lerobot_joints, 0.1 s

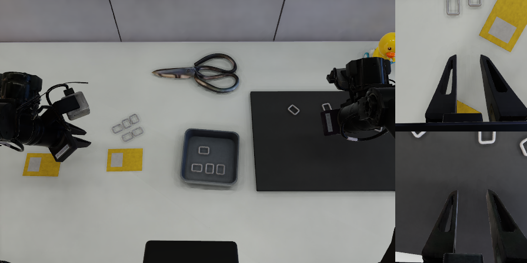R joints 3 113 -80 38 4 -7, 383 -302 61, 33 6 -94, 17 -99 -1, 31. L joints -1 105 -68 35 -28 53, 335 247 67, 27 -46 -85, -86 -51 0, 26. Camera -14 -11 855, 42 1 -91, 2 -100 0
{"right_j1.pos": 2.8, "right_j2.pos": 112.9, "right_j3.pos": -80.2, "right_j4.pos": 38.4, "right_j5.pos": 3.8, "right_j6.pos": -6.8, "right_grip.pos": 32, "left_j1.pos": -1.2, "left_j2.pos": 105.4, "left_j3.pos": -68.0, "left_j4.pos": 34.5, "left_j5.pos": -28.0, "left_j6.pos": 53.4, "left_grip.pos": 27}

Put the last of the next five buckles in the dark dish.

{"right_j1.pos": -6.3, "right_j2.pos": 115.6, "right_j3.pos": -83.0, "right_j4.pos": 38.4, "right_j5.pos": 0.7, "right_j6.pos": 1.5, "right_grip.pos": 33, "left_j1.pos": -1.2, "left_j2.pos": 105.4, "left_j3.pos": -68.0, "left_j4.pos": 34.5, "left_j5.pos": -28.0, "left_j6.pos": 53.4, "left_grip.pos": 27}
